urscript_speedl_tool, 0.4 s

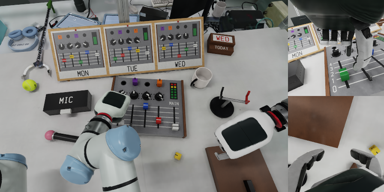R 307 629 89, 0 100 0, -93 0 -37, 51, tips 30 98 209, 31 162 208, 11 102 144, -14 105 142, -31 108 141. L -100 680 252, -1 100 2, 8 -2 100, 46, tips -31 93 213, -34 151 215, -14 98 148, 10 103 143, 26 109 141. Camera 779, 0 89 46, 100 0 0

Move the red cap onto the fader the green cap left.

speedl(in_tool([0.000, 0.000, 0.000, 0.00, 0.00, 0.00]), a=5) # right
rq_move(111) # right
set_thumb([0.000, 0.000, 0.000]) # right
set_index([0.000, 0.000, 0.000]) # right
set_middle([0.000, 0.000, 0.000]) # right
set_ring([0.000, 0.000, 0.000]) # right
set_little([0.000, 0.000, 0.000]) # right
speedl(in_tool([-0.304, -0.001, -0.002, 0.05, -0.02, -0.03]), a=5) # left
rq_move(113) # left
set_thumb([0.000, 0.000, 0.000]) # left
set_index([0.000, 0.000, 0.000]) # left
set_middle([0.000, 0.000, 0.000]) # left
set_ring([0.000, 0.000, 0.000]) # left
set_little([0.000, 0.000, 0.000]) # left
